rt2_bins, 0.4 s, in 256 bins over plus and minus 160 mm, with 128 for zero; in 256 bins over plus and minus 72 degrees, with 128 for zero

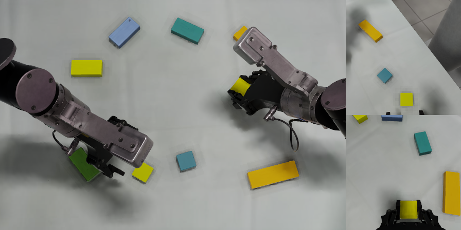R 405 -113 42, 39 50 -77, 78 -62 -1, 29. L 274 98 76, -24 -45 -86, -88 47 0, 53. Camera 149 2 865, 24 2 -97, 0 -100 -2

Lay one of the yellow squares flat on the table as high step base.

0 123 175 130 129 127 169 255 125 126 125 129 128 127 66
